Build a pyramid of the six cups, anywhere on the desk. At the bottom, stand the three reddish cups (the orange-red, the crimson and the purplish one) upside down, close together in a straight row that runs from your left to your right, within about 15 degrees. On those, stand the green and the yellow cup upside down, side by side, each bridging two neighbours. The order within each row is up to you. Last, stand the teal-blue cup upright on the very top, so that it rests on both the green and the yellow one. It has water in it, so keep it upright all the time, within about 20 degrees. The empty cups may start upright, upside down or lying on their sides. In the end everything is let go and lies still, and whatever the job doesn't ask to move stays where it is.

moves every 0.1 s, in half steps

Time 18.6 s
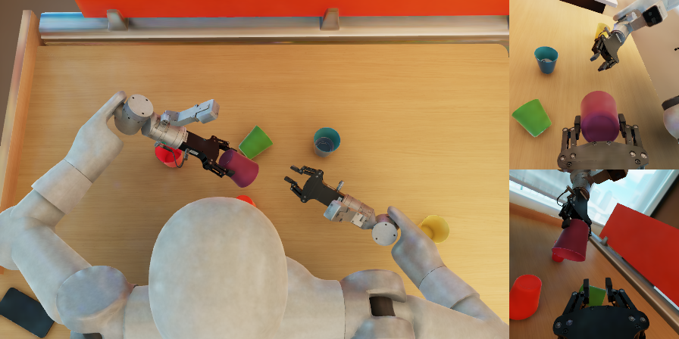C572 R520758330415500552545451574025e609716236 L484754336579556476495468406059e386711287

R507486516501486498500 L441522513518502535490
R505484515501484498500 L449534499519502534490
R504482517503482499500 L460548482516504535490
R502484516501478498500 L469550475516504535490
R501482518501478498540 L479552466517504533490
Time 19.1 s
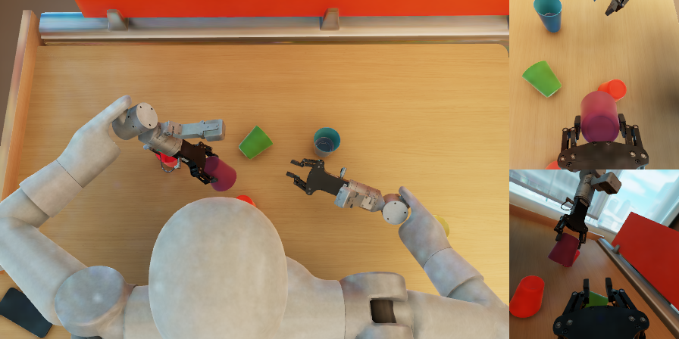C572 R521755332407501536531451582031e610716245 L473765334556582487501483401059e382704287

R501480518503478499540 L485552463517504533490
R501480518504478500533 L489554459516504535490
R501480520504478500514 L494552457516506535490
R499480519502478501505 L499552454512506529490
R499482519502480501500 L500548457509504521490
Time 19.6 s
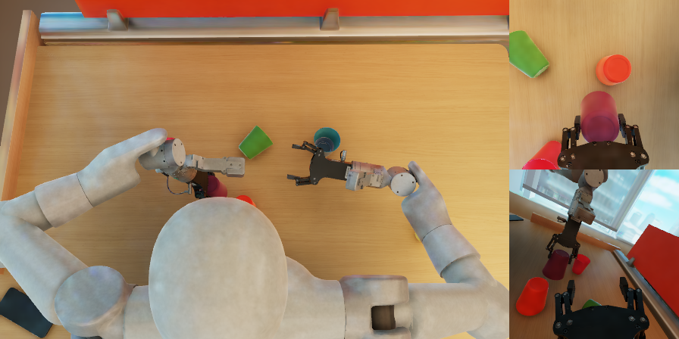C572 R520751335401501516514451586070e608718255 L470778325529596499502499400059e383705287

R500486515503488499500e484518524 L500532468504504512490
R499488513503492499500e487516516 L502526473
R499492508500492500500 L500528478
R499492508500492500500 L497528475
R501492509500494500500 L498522480
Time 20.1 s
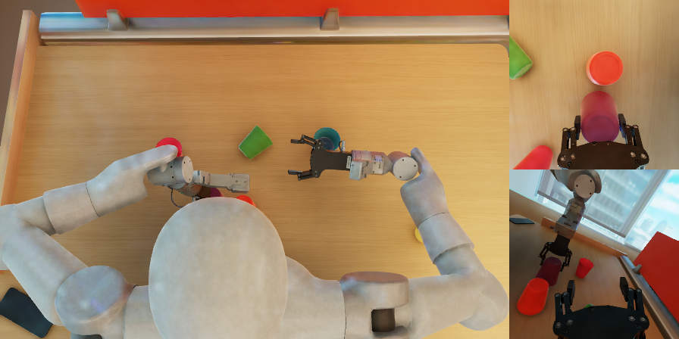C572 R520748337400501508506450586070e605721260 L471784320526597500500500400059e384708286

R500496506500494500500 L496518483
R500496506500494500500 L497516486
R500494506500494500500 L496514488
R500494506e504486521 L497512490
R500496506500496500500e506484522 L497512490
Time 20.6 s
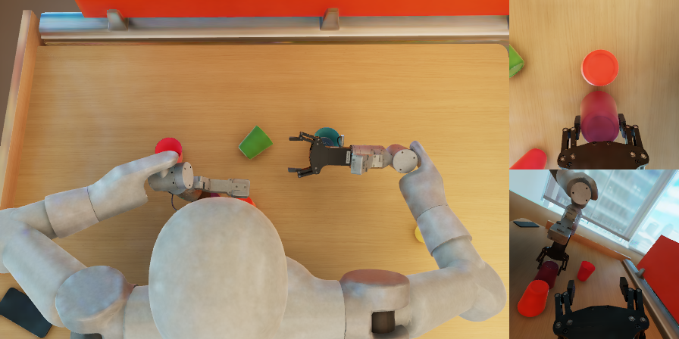C572 R520747338400500502502451587070e604720264 L471788317526597500500500400059e384710285

R504496506501494498500 L497512490e497492503
R501494507 L497512490e497490503
R500496506500498500500 L495506496
L497502497
Re503492508 L497502497
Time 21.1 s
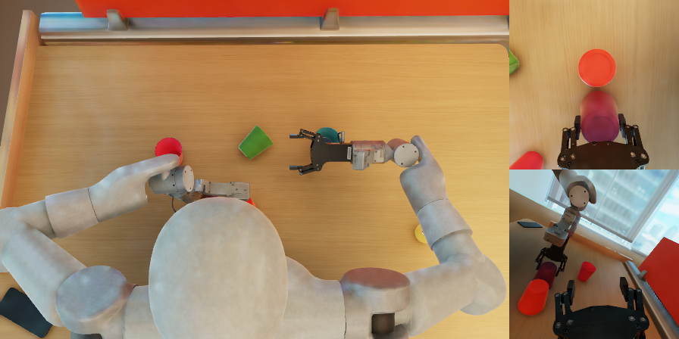C572 R520746339400501500499450587070e604719267 L471789316526597500500500400059e384710285

Re504490506 L497502497
L496502498
L497502497
hold
hold
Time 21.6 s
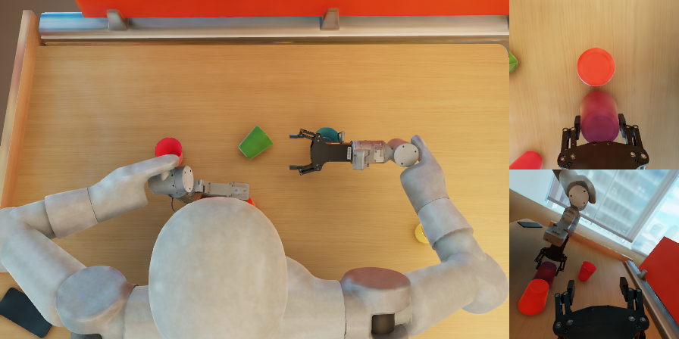C572 R520746339400501500499450587070e605719267 L470790315526597499500499400059e383709285

hold
hold
hold
L504504502
L507506503
L507512503
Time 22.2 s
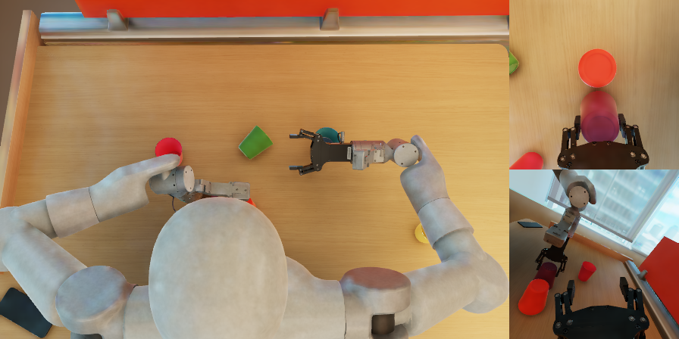C572 R520746339400501500499450587070e605718267 L471790316526597500500500400059e384710286

L506516500
L504514500
L503510499
L501506498500500500514
L501504498500500500513
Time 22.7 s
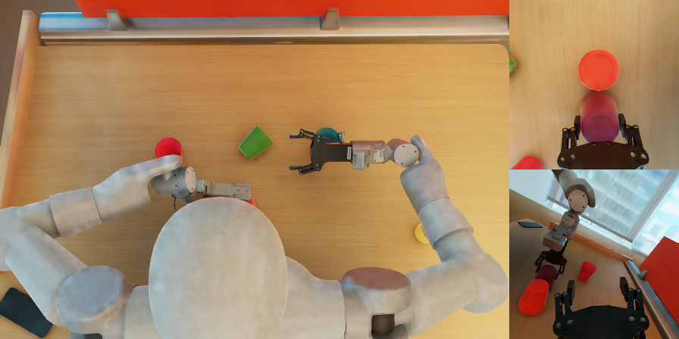C572 R520746339400501500499450587070e605718267 L472792316526597500500500400063e385711286

L501502498500500500510
hold
L500490500
L498476499e494482509
L496452500e490470509
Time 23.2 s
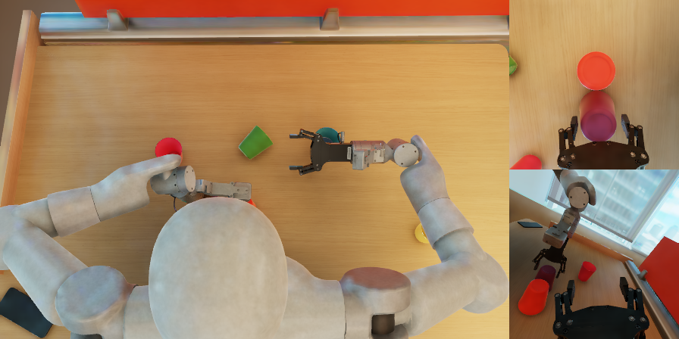C572 R520746339400501500499450587070e605718267 L472789315526596499500499400070e384708286

L492438503
L475440520503508503460
L458448539507516505460
L445468551510522506468
L440484551512526507487
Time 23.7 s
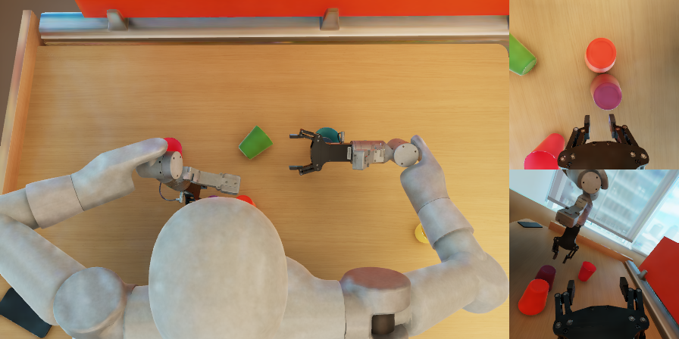C572 R520746339400501500499450587070e605718267 L463777322523597500486504401029e380697287

L455494536508516507500
L457496536506516507500
L450496544506526507500
L454496538506518507500
L457500536508516507500
